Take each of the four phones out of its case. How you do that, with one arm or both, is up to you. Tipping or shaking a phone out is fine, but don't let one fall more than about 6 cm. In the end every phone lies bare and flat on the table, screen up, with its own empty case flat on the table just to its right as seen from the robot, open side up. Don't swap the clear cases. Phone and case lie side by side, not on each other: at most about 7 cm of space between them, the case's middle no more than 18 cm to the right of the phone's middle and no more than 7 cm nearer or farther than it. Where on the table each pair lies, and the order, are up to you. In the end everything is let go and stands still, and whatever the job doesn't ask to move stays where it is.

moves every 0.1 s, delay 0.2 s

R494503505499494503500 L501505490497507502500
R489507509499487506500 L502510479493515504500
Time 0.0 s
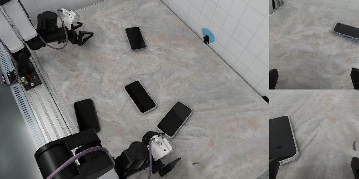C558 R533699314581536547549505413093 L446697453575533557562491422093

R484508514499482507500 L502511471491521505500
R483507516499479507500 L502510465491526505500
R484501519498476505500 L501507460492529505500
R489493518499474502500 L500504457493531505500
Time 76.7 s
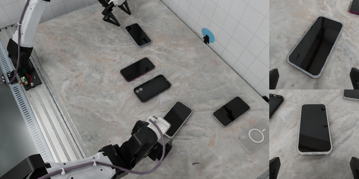C558 R523696325555555563575500434091 L489699469570557457446501416073

R500497502 L502481515512476506460
R500497502 L502472514511473504464
R501497501 L502472514510471504483
R501497501 L498479512508470504500
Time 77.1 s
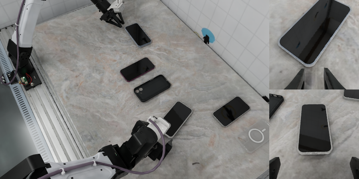C558 R523696325555555563575500434091 L486703467568568472461501408009

R501497501 L496484511507469505500
R501497501 L495486510507468505500
R501497501 L495485511507468504500
R501497501 L496484511508467503500
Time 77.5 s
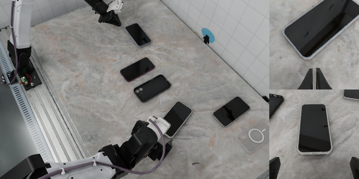C558 R523696325555555563575500434091 L482704465565576491485501401005

R501497501 L496485512508467503500
R501497501 L499487512507469501500
R501497501 L502489512506471500500
R501498501 L507495514505479497500
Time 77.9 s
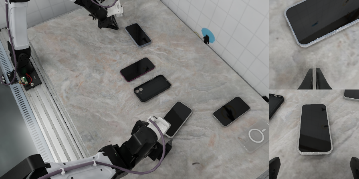C558 R523696326555555563575500434091 L480706462557582509510504401005

R500498501 L512500514504486494500
L513506514503491494500
L512516511502494495500
L512520509500496499500
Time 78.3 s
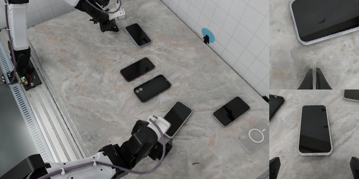C558 R523695326555555563575500434091 L481707462555581518523505403005

L513517508499497502500
L515516510497497504500
L516516511497497505500
L513516513496497506500
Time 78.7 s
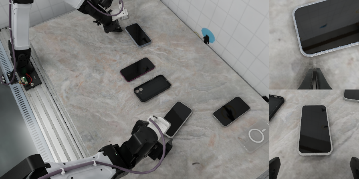C558 R523695326555555563575500434091 L487710465558579519524505403004

L511516514496497507500
L512516515497497507500
L511516515497497507500
L512515514498497506500
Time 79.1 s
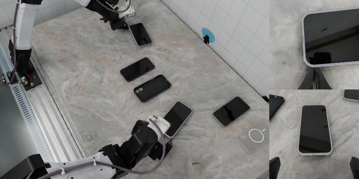C558 R523695326555555563575500434091 L494710469558580518524505403004

L513515514498497506500
L514515512498497506500
L516515510498497506500
L509504508500496506500
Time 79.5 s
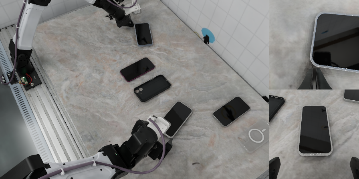C558 R523695326555555563576500434091 L500710474557580518525505403004

L502492505501495506500
L498476504504491502540
L499460507507488496540
L501455499508483492540
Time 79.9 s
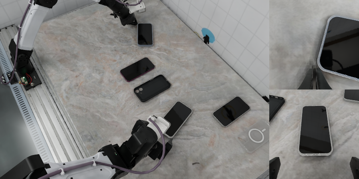C558 R523695326555555563576500434091 L502709477553582522528508404023

L505450491510479488540
L507449489513474486539
L508449491514470484519
L502454488514467484505
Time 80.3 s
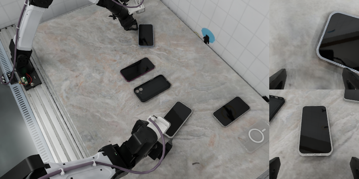C558 R523695326555555563576500434091 L501705470550581531539511409087

L498456484513466485500
L495459481514465485500
L494459479514465485500
L493463491512471487500
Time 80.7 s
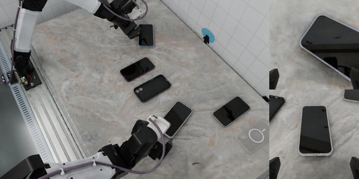C558 R523695326555555563576500434091 L501701458544575550560517422091

L489464490513471488500
L486466486513470489500
L487467491512474490500
L495468482511476489500
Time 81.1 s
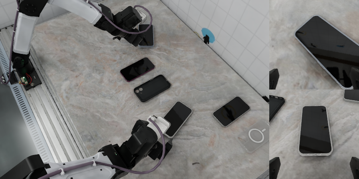C558 R523695326555555563576500434091 L500698449536567565576519438091

L498472480511475488500
L498478482510475489500
L499492481508476490500
L496500485506477491500
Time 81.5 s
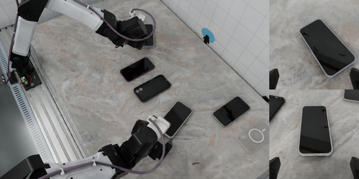C558 R523695326555555563576500434091 L503690438532559574587512453091

L497499491506478491500
L494495499506483493500
L493497508505488496500
L493499514505491498500
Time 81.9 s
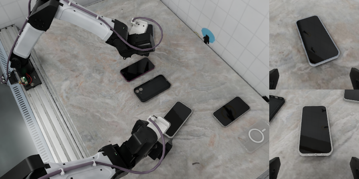C558 R523695326555555563576500434091 L506693431526557578594504466091

L497501516504494499500
L499503515504495499500
L500503516504495499500
L501504516504496499500
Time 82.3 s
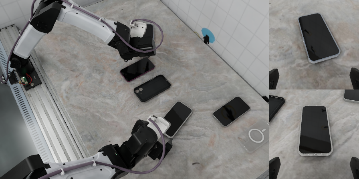C558 R523695326555555563576500434091 L505694430523557579595502470091

L502506516503496499500
L503505515503497498500
L502504513503497498500
L501502511503497499500
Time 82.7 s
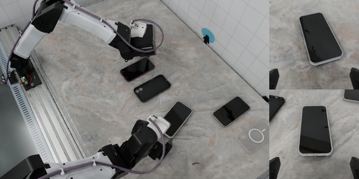C558 R523695326555555563576500434091 L506696432522557579596502472091

L500503510503498500500
L499503510503498501500
L499503509503498501500
L498503510503498501500
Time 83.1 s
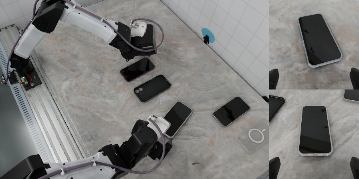C558 R523695326555555563576500434091 L506696432523557579596500472091

L498503510503498501500
L498503510503498501500
L498502510503498502500
L498502510503498502500
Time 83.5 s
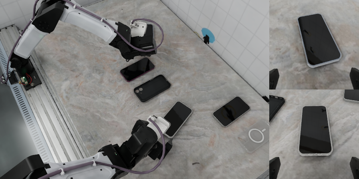C558 R523695326555555563576500434091 L506696432523557579596499472091

L498502509503498502500
L499501507503498501500
L499500506503498501500
L499499506503498501500
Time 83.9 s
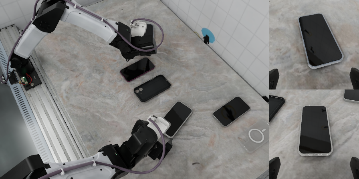C558 R523695326555555563576500434091 L506697433523557579596500473091

L499499506503498501500
L499498506503498501500
L499498506503498501500
L499498506503498501500
L499497506503498500500
L499497506503498500500
L499497506503498500500
L499497506503498500500
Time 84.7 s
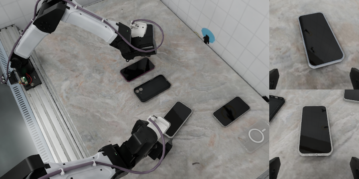C558 R523695326555555563576500434091 L506698433522557579596500473091

L499496506503498500500
L507494505499505497460
L515492503495512493460
L515488506494519494460
L517472507493524493460
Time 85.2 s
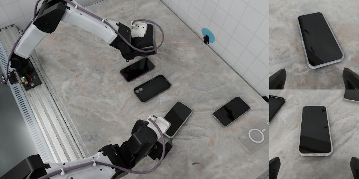C558 R523695326555555563576500434091 L506701434524558578595502469052

L519457510495527491464
L520453511497529491483
L516460512498531494500
L513467512499533496500
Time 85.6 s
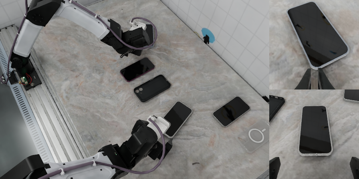C558 R523695326555555563576500434091 L505700437538565566586500450004

L510470513499533497500
L509469513500534496500
L508470513500534496500
L505471512499534496500
